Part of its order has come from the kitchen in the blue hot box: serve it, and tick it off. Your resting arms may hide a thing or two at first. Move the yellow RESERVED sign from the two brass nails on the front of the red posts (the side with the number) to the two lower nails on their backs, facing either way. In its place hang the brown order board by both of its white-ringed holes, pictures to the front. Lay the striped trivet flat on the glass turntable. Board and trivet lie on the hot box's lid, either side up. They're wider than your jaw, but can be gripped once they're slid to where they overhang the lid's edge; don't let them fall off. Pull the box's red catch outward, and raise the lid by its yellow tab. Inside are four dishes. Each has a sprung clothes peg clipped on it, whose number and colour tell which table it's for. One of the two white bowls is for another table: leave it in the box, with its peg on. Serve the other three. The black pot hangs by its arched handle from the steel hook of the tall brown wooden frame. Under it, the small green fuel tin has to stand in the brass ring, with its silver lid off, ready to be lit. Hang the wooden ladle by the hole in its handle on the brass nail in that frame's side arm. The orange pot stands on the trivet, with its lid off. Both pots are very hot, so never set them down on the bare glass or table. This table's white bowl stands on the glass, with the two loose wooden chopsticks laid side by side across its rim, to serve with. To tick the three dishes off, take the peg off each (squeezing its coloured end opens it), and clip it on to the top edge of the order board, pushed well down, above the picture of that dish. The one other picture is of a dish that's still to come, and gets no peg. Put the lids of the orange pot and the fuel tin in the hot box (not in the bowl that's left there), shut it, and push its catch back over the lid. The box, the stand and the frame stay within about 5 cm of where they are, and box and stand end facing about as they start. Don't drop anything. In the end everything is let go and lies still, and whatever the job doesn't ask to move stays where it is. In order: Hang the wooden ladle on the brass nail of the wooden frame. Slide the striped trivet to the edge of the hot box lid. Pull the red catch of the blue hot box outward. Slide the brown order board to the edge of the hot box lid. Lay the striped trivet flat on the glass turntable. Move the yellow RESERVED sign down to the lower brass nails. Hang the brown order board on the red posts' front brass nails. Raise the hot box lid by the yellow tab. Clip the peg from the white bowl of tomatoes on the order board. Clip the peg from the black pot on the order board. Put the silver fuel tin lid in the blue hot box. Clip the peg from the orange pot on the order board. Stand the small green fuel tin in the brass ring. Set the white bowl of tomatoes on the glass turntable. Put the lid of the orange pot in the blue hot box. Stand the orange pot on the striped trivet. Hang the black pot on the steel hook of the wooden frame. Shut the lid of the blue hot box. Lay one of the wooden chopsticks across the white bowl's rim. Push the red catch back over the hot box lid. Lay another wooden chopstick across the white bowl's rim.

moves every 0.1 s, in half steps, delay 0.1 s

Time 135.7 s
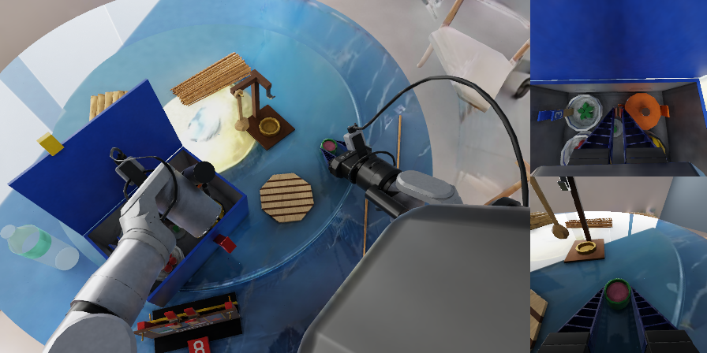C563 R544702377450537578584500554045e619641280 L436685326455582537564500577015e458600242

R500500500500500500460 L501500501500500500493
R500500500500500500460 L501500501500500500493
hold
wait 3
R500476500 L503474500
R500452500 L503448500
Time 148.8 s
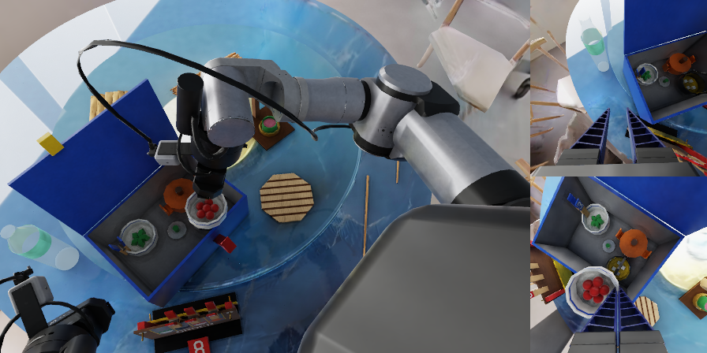C563 R472668326469595493509511599004e552607332 L418665267467579552584500554033e432577177

R608506571494496503497 L524516558
R608510571499496501497 L540520590499502499500
R606512572501496501497 L544526609
R608516571504494501497 L548524622499500499500e506556619
R609518572504494501497 L544524617e517560613
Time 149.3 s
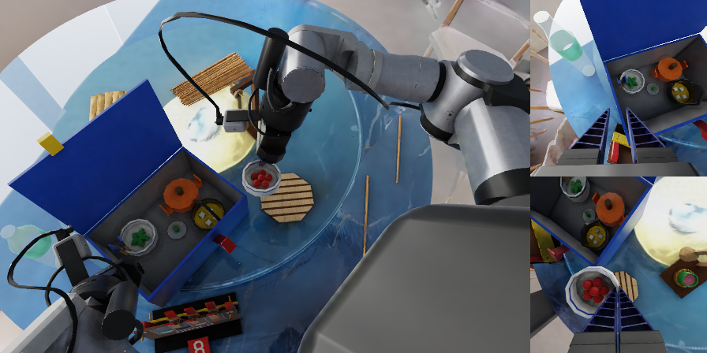C563 R500670344468594489503512599004e580605336 L427671286468580550584500554033e432583197

R608524571506494500497e578490484 L545526616499500499500
R606530572508494497497e566494482 L547528614
R603540569510492496497 L544522617499500499500
R602546568510490496497 L543524616
R586546555508492494497 L534518607500498500500e575548589
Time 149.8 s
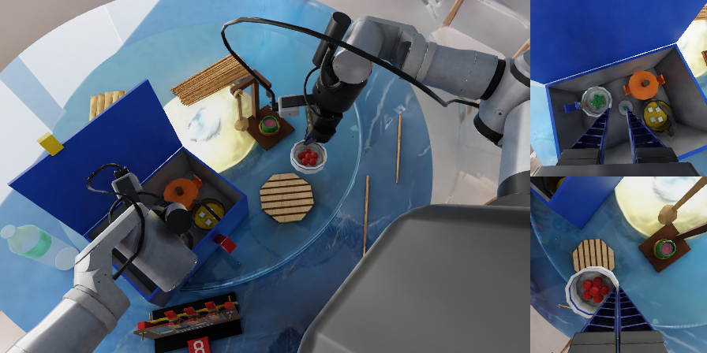C563 R527678363470595494493504600004e598602332 L440679316470582548585500553033e442595225

R572544547507494496497 L533518595e581548578
R541554530504496499497 L520516565499496499500
R524568516 L511510545
R506562500 L499500524
R506550500 L500496508
